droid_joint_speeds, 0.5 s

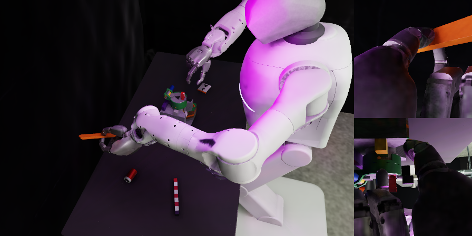R joints 98 -67 -31 115 -109 -21 5, 380 -99 182, 18 46 -87, -74 -52 -43, 38, tips -51 -70 201, -48 -116 200, -28 -77 98, -6 -78 91, 12 -85 82. L joints 84 -56 -2 83 30 -53 -4, 640 318 217, 90 -40 -19, 3 47 -88, 6, tips -42 90 191, -42 103 191, -26 79 99, -6 81 93, 13 87 83. Camera 227 890 994, 16 -67 -72, -97 -22 0

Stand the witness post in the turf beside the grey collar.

[0.00, 0.00, 0.00, 0.00, 0.00, 0.00, 0.00, 0.57, 0.000, 0.000, 0.000, 0.000, 0.000, 0.000, 0.000, 0.000, 0.000, 0.000, 0.000, 0.000, 0.000, 0.000, 0.000, -0.29, 0.16, 0.33, 0.24, 0.38, 0.14, 0.19, 1.00, 0.000, 0.000, 0.000, 0.000, 0.000, 0.000, 0.000, 0.000, 0.000, 0.000, 0.000, 0.000, 0.000, 0.000, 0.000]
